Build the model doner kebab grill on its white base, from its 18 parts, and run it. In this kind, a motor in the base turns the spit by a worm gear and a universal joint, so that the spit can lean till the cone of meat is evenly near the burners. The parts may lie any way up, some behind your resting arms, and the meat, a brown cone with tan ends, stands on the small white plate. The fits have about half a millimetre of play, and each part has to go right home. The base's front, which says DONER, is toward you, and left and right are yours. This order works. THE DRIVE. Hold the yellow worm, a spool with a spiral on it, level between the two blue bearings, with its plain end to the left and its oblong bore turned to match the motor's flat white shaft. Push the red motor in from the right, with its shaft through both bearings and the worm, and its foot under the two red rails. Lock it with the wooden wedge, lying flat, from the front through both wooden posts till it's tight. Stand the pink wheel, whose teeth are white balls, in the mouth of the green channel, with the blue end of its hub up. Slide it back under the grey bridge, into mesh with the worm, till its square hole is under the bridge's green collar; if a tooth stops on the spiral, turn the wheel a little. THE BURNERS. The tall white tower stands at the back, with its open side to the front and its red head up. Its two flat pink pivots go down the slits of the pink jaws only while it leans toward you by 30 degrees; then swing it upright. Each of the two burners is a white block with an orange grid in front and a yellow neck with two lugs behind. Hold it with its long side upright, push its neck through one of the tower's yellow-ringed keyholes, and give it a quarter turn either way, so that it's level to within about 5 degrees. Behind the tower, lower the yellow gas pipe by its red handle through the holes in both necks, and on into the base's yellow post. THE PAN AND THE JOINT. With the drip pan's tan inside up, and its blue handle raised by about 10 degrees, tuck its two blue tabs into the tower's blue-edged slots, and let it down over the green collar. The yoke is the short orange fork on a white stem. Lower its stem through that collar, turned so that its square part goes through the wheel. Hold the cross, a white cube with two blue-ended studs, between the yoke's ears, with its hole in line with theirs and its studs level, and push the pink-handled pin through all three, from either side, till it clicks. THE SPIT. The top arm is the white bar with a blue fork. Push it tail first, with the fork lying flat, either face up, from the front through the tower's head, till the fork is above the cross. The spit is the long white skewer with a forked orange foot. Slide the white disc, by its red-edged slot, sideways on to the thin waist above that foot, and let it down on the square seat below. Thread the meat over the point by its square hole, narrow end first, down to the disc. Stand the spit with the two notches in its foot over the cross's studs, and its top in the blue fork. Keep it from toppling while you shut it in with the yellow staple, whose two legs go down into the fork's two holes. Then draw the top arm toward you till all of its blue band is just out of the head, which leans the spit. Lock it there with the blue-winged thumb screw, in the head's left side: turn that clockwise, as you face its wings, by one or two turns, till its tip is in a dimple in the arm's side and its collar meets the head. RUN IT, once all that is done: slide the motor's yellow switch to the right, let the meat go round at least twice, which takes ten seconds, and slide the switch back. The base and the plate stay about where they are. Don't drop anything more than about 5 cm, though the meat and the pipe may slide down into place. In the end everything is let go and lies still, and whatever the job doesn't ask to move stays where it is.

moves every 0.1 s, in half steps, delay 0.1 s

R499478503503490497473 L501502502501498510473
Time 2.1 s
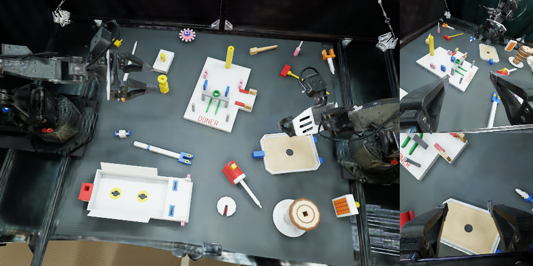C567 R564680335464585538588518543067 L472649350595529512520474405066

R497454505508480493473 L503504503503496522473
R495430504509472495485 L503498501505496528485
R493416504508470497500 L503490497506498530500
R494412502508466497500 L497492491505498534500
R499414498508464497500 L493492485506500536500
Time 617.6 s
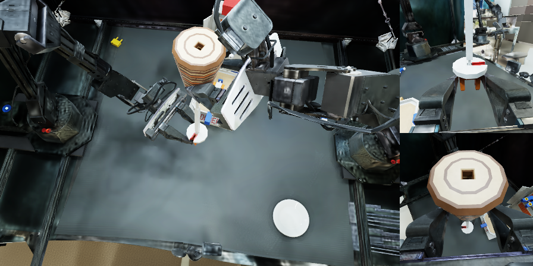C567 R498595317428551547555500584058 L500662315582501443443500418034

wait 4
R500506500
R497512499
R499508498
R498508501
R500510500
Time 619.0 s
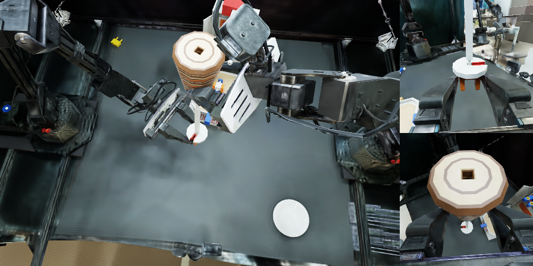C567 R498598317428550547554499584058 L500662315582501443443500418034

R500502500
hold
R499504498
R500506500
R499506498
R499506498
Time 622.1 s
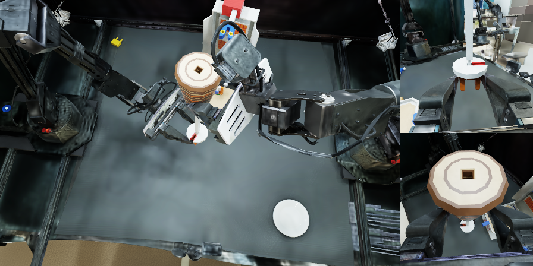C567 R498610317428550547555500584058 L500662315582501443443500418034

R499508498
R499508498
R499512498
R501514496
R499510498
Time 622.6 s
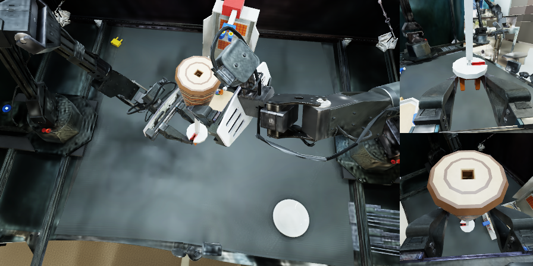C567 R498612317428550547555500584058 L500662315582501443443500418034

R499510498
R499512498
R501514497
R499510498
R500510500
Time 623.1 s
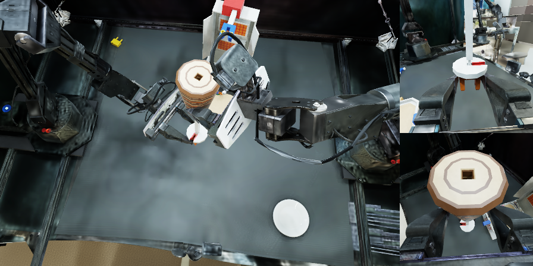C567 R498615317428550547555500584058 L500662315582501443443500418034

R499510498
R499514498
R499512498
R499512498
R499514498
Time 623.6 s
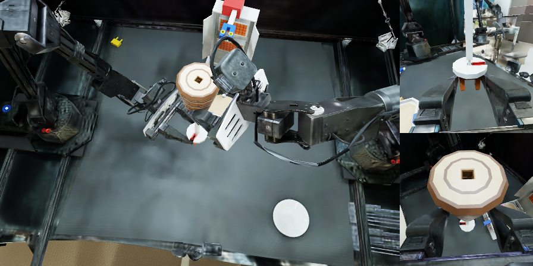C567 R498617317428550547555500584058 L500662315582501443443500418034

R499514498
R499512498
R499512498
R499512498
R499516498
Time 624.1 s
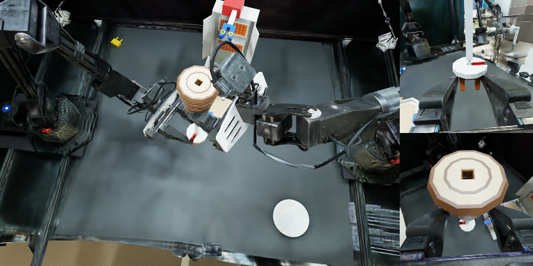C567 R498619317428550547555500584058 L500662315582501443443500418034

R500514500
R499512498
R499514498
R499514498
R499514498
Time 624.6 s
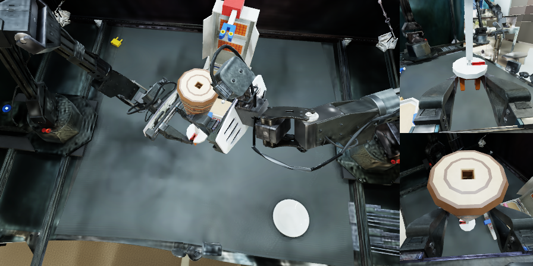C567 R498621317428550547555500584058 L500662315582501443443500418034

R499514498
R499518498
R499522498
R499522496
R499526496
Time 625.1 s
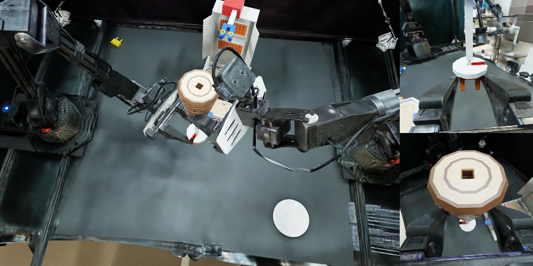C567 R498622317427549547555501584058 L500662315582501443443500418034

R499530496500500494490
R499532496500500494490
R497532499500500494490
R499536496500500494490
R500500500500500500490
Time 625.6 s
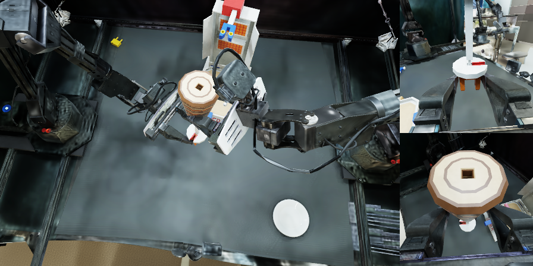C567 R498623317426548547554501584058 L500662315582501443443500418034

R500500500 L502496499
R500506500
R500508500
R500510500
R500514500
R500518500
R500520500
R500524500
